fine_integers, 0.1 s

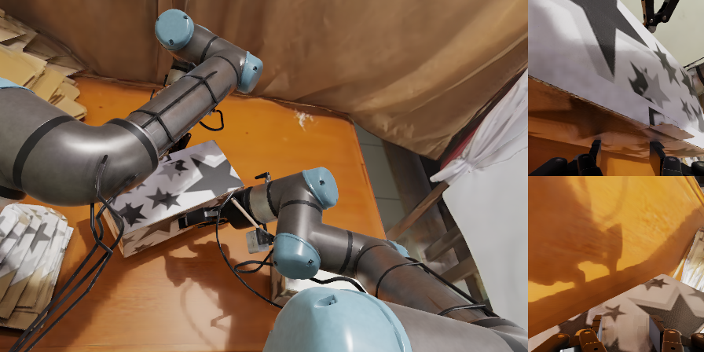R 413 -56 102, 13 68 -73, -39 71 59, 53. L 560 29 103, -75 23 -62, -37 63 68, 54. Camera 0 2 855, 57 -24 -78, -7 -97 24
41344,-5576,10218,-4804,26525,10023,5313,55996,2895,10315,8593,-21722,-7057,5356

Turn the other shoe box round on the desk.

41415,-5484,7031,-4711,26378,10257,5296,55543,2561,6916,8559,-21574,-7302,5280
